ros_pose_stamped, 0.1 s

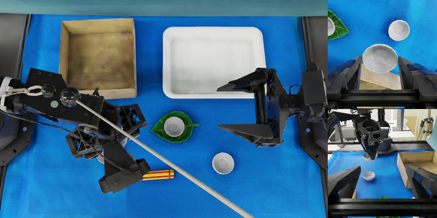R -1 -114 251, 1 100 -3, 100 -1 -2, 70. L -48 115 165, 0 -1 -100, -45 89 -1, 55. Camera -167 5 798, 28 0 -96, 2 -100 0
right_pose: {position: {x: -0.0012, y: -0.1143, z: 0.2510}, orientation: {x: -0.515, y: -0.502, z: -0.490, w: 0.493}}
right_gripper: {position: 0.0699}
left_pose: {position: {x: -0.0484, y: 0.1146, z: 0.1654}, orientation: {x: 0.232, y: -0.973, z: 0.004, w: 0.000}}
left_gripper: {position: 0.0551}

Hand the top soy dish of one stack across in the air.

right_pose: {position: {x: -0.0011, y: -0.0987, z: 0.2525}, orientation: {x: -0.511, y: -0.496, z: -0.494, w: 0.499}}
left_pose: {position: {x: -0.0352, y: 0.0840, z: 0.1791}, orientation: {x: 0.177, y: -0.984, z: -0.001, w: 0.000}}
left_gripper: {position: 0.0147}
